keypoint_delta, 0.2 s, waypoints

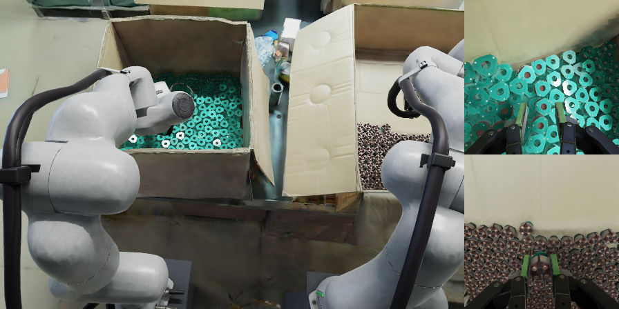R 602 985 558, -4 100 -1, 100 3 -7, 29. L -280 1051 575, -48 81 34, 33 -20 92, 41. Camera 1163, 1 92 38, 100 -1 0

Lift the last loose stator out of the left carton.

R511553504533502502476500505 L495520511495497500498498509
